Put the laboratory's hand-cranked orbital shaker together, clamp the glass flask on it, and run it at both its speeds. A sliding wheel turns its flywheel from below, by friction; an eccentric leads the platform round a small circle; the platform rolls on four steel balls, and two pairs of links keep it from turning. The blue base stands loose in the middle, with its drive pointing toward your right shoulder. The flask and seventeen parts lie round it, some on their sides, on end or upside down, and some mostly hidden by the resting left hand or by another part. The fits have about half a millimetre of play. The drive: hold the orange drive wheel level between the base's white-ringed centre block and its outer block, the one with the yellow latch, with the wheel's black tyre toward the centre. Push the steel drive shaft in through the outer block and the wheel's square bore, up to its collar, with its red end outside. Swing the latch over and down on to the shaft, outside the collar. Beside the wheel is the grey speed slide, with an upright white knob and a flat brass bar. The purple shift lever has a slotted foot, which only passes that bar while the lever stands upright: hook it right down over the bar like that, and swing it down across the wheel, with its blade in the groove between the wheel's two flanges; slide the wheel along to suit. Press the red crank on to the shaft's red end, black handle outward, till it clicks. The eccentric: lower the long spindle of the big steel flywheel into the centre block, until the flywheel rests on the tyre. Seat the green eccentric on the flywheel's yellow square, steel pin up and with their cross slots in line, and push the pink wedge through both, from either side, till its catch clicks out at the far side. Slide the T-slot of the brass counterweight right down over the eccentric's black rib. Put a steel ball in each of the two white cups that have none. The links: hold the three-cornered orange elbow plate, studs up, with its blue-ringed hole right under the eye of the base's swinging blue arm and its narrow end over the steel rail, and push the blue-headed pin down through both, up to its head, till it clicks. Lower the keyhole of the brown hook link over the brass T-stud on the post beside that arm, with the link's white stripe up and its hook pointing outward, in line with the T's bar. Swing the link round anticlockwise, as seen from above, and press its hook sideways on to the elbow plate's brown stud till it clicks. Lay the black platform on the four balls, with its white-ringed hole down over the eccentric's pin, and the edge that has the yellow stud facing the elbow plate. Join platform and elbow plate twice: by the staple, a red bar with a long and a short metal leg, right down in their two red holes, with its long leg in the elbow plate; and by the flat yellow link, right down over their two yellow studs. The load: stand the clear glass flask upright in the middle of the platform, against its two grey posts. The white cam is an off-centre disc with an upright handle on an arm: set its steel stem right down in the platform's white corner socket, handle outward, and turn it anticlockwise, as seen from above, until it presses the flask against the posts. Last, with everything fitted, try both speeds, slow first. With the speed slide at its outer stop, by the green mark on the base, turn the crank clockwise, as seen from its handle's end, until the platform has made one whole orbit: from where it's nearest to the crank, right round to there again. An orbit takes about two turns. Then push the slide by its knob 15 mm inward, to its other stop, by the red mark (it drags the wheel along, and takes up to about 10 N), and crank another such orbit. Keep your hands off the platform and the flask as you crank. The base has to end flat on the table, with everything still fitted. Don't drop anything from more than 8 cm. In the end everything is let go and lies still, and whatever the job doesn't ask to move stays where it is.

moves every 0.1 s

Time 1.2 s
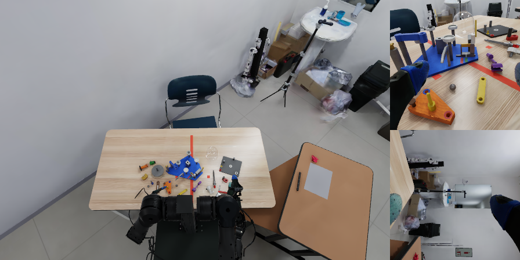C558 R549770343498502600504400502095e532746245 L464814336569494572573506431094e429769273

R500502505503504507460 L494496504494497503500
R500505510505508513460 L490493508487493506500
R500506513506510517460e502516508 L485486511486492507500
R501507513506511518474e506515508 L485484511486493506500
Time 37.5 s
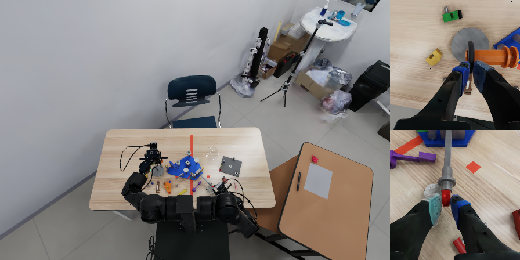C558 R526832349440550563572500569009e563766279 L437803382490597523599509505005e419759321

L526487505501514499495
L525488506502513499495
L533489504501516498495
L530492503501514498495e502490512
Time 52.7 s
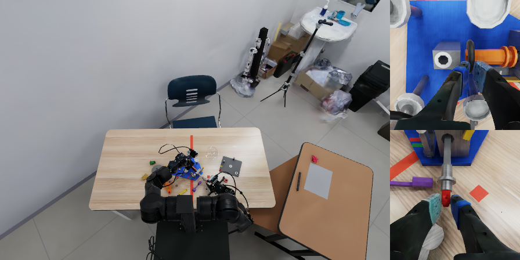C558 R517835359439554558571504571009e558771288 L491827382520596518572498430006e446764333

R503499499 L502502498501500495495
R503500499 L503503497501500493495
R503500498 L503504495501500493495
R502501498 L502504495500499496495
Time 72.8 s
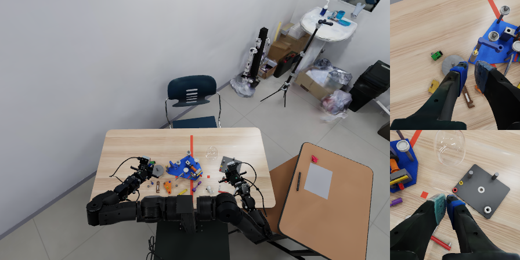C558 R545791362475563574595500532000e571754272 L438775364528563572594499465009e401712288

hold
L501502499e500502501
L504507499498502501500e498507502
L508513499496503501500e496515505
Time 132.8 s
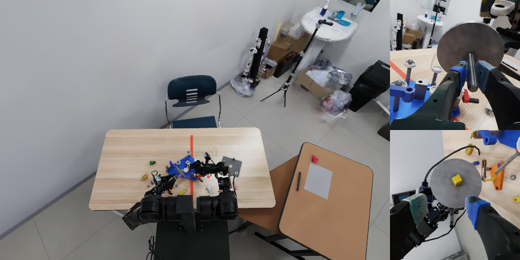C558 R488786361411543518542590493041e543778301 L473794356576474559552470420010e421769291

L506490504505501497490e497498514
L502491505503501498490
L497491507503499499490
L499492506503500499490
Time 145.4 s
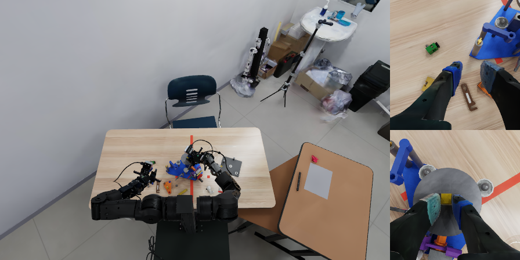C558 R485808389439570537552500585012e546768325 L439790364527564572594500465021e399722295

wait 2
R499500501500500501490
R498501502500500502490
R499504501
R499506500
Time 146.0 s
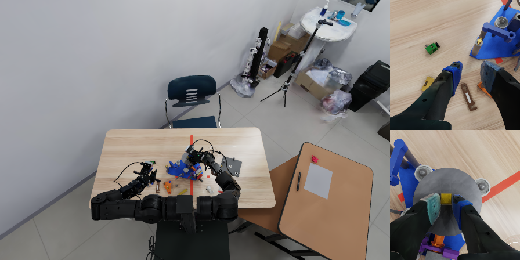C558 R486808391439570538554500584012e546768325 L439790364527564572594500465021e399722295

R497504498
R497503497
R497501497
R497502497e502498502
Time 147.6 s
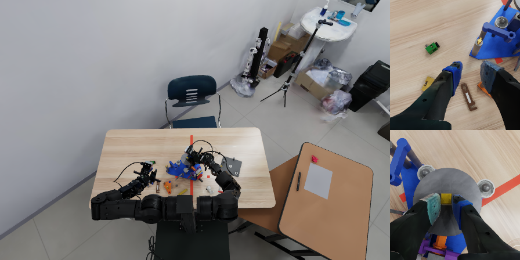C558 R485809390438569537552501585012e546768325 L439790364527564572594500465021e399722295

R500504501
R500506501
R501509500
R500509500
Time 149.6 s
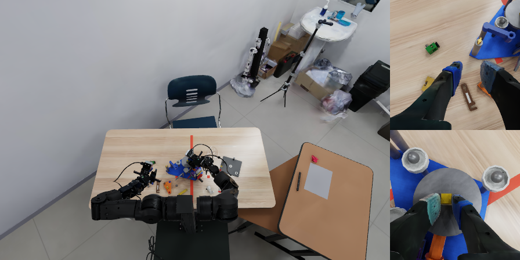C558 R485822390438569538553502585012e543768326 L439790364527564572594500465021e399722295

R500505500
R500502500
hold
hold
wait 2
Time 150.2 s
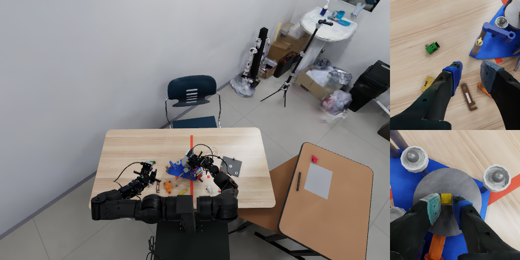C558 R485822390438569537553502585012e543768326 L439790364527564572594500465021e399722295

hold
R501501500500500500514
R503501500500501500513
R503501500500501500511
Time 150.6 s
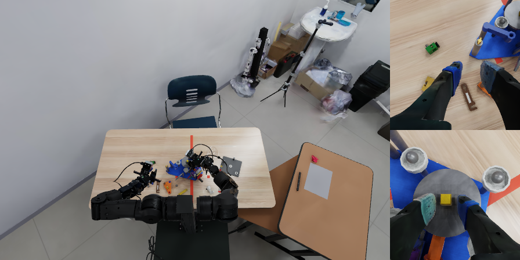C558 R485822390438568538553501585023e543768326 L439790364527564572594500465021e399722295

R503502499
R502501499
hold
R502501499
R502501499
R502502499
R502502499
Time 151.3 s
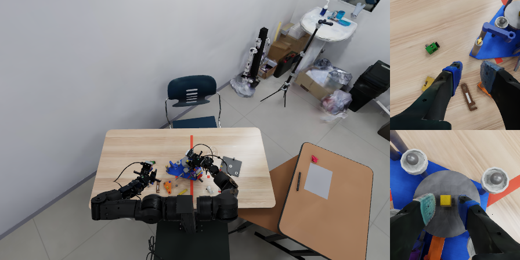C558 R485822390437568538553501585024e543768326 L439790364527564572594500465021e399722295

R501502499
hold
hold
hold
R509489494 L495508505497493501540
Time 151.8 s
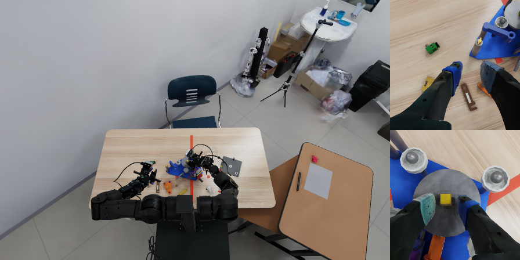C558 R485822390438568538553501585024e544768326 L438791363526566571594500466028e399723295

R518479489 L491515511494487501540
R514482492 L495509511497489498531
R514483491500504501500 L498508512498491497512
R520482487500508501500 L494513513496490500500
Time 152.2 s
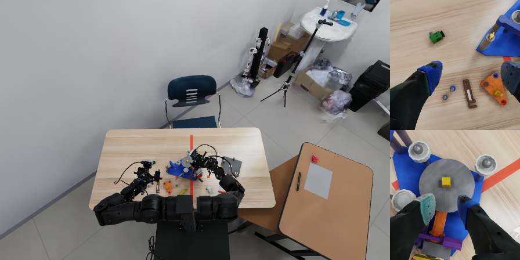C558 R493815386440569541557501582024e553768320 L436797366515571568598498479065e401736291

R528479485501509501500 L493516515495488499500
R527480484501509501500 L495516517495488498500
R526481484501509501500 L494516520496488499500
R528483483501509501500 L494516521497489499500
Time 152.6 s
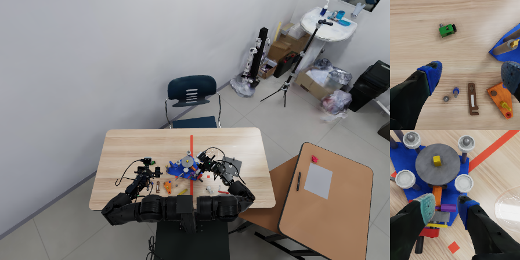C558 R505808381446568550568500573024e563766311 L432804372505577564600497496065e404749293

R517490489501505501500 L498509515498493499500
R517491489501505501500 L496511514497493499500
R523487487500507501500 L493517516496491500500
R532485485501509501500 L491523518495488500500
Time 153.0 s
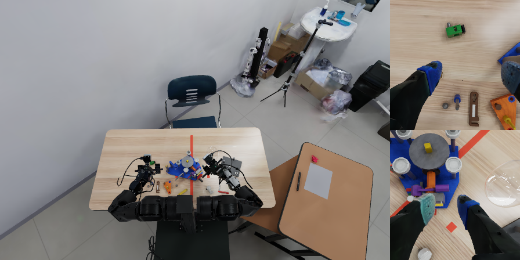C558 R515804376451567556575499566024e570761303 L429811377498580559600498507065e409756298

R518490490501505501500 L497513514498493499500
R518492489500505501500 L497514514497493499500
R523488488500508501500 L493520516495490500500
R533487486501510500500e517476476 L492525518494488500500e524520522
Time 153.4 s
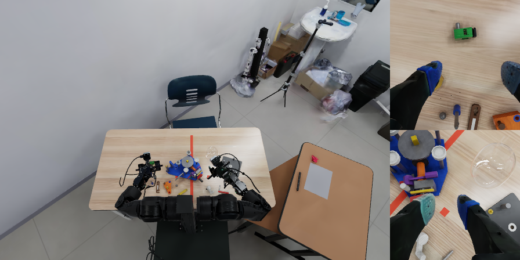C558 R525799372457566562582499558024e577754297 L426819382490584553598499520065e414762305

R518492489501505501500e509486483 L498514514497493500500e518515514
R518493488500506501500 L500516513498495499500
R523490488501509501500 L498521515499495499500
R527490488500509500500 L495523515498494500500
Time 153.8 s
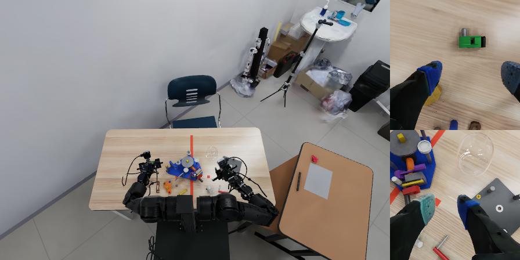C558 R534796368464565567588499548024e581745290 L424827387486586549596500528065e421766310

R519493489499506501500 L499517513498496499500
R515494491500506501500 L501507509
R513496492500506500500 L500501505
R510497492500506500500 L500499502
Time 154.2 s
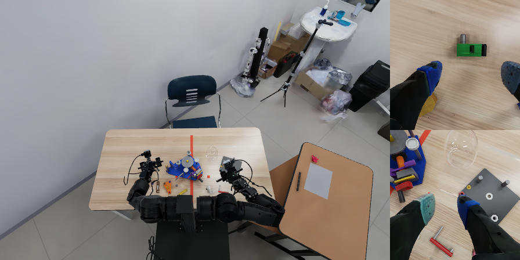C558 R541793365470564570592499540024e584735289 L424830389486587547595499530065e424767314

R508497494500505501500
R506498495500503501500
R506498496500503501500e498502489
R505498496500504501500e497505486
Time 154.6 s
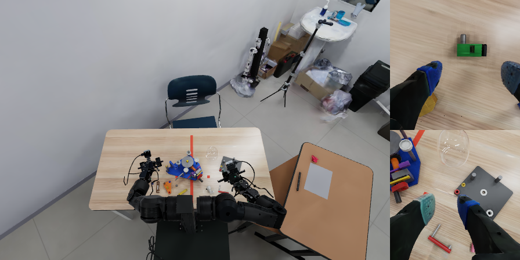C558 R544792364474563573594499535024e585732287 L424830389486587547595499530065e424767314

R505498496500504501500
R505498496
R503499497
R500500498
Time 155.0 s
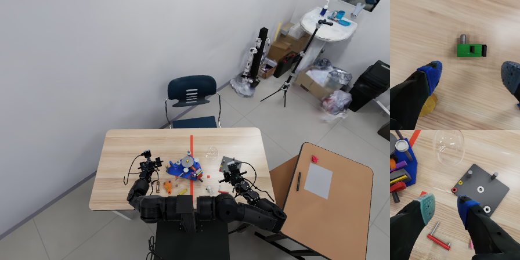C558 R546791363476563574595499532024e584734283 L424830389486587547595499530065e424767314

hold
hold
hold
L500507504501500500488
L500513507501500500488
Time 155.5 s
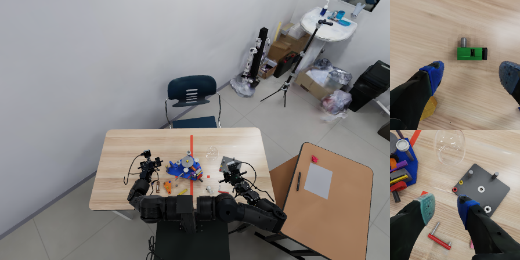C558 R546791363475563573595500532024e584734283 L423831391485586548595499531058e425767315

L501515506500499500493
L503509505
L502506505
L501506505
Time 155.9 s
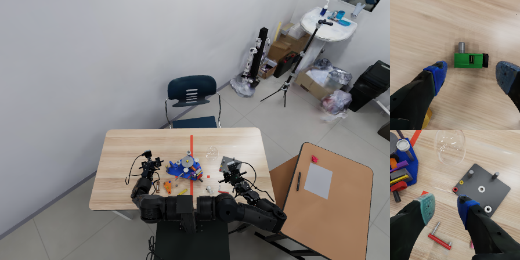C558 R545791362475563573595500532024e584734283 L424835392485586548595499531054e428768318

L499507504
L500507504
L500505503
L501504503
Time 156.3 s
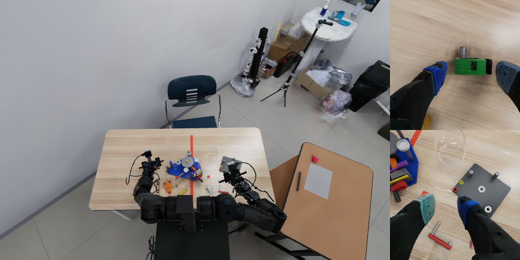C558 R545791362475563573595500532024e584734283 L423837394485586548595499532054e431768321

L501504503
L501503502500500500460
L501501501500500500460
L501500500500501500460
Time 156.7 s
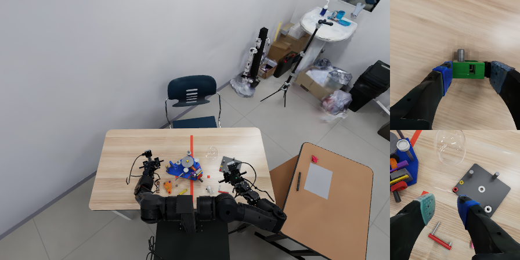C558 R545791362475563573595500532024e584734283 L423838394485586548595499532038e432768322

L500500500499501500462
L500500500499500500462
L499500500500500500462
hold
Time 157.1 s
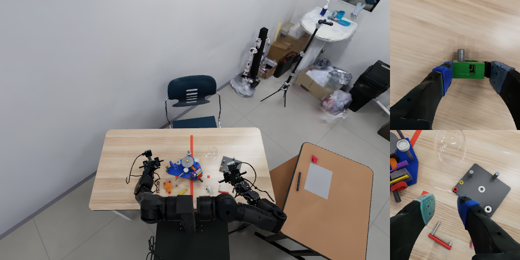C558 R545791362475563573595500532024e584733284 L423838395485586549595499531038e431768322

L500501498
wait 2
R488498505497494502524 L499489495499499500490
R477495511495488504524 L498478490497498500490
R474493513496486503514 L504470493500500500490
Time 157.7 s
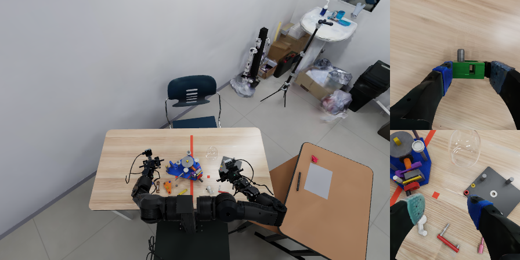C558 R539790364465566567591506542046e585732290 L424832393485587547595500532038e428767319

R477495512497489501500 L508468496503501500490
R474495511497490503500 L515467498504503500490
R482493510499494502500 L509480498
R481494511499494502500 L507487498506504500490
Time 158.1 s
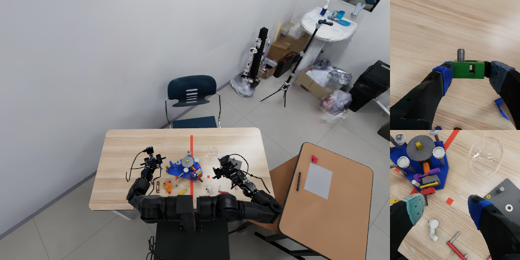C558 R530789367455568559585511552047e583742294 L429822393487585552596497528038e423766315

R473497509496491502500 L508488496509505500490
R468494511497491504500 L509487496510506500490
R469493514497491503500 L510488495511506499490
R467495514497490503500 L510489494512506499490e497505477
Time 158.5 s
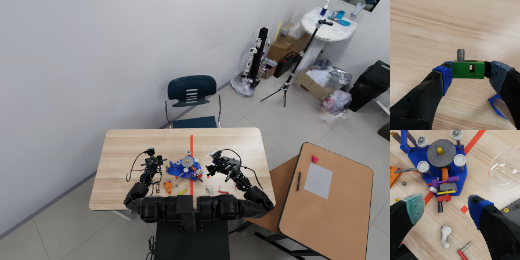C558 R518788370445569547576518562047e577753301 L433816393492575565598494520038e421767309

R469494513497491503500 L510491492510506499490e499506479
R470496513497492502500 L511492491510506499490
R467496513496491503500 L514491492511506499490
R468497511496491503500 L512492493510506500490
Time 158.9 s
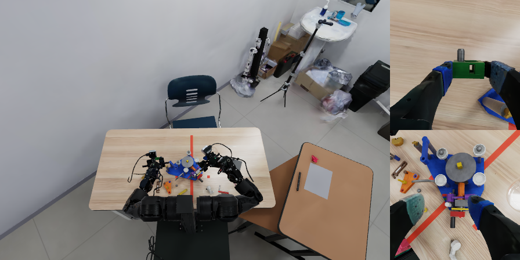C558 R505786375437569536567524571047e568760313 L438812391498564576599490510038e421769301

R469498512496492503500 L513492493510506500490
R467499511496491503500 L513490493511506499490
R468499510496491503500 L513492493510506499490
R468501510495490503500 L512493492510506500490
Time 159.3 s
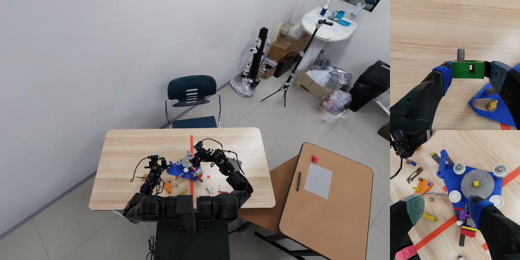C558 R491786378430567524556530577047e559762323 L443808389506552585599489500038e420769296

R467504511495490503500 L514492493512507500490
R469504510495491503500 L513493493511506499490
R471510507495492502500 L514495492510506499490
R470514507496493502500e468500515 L516493492512507499490
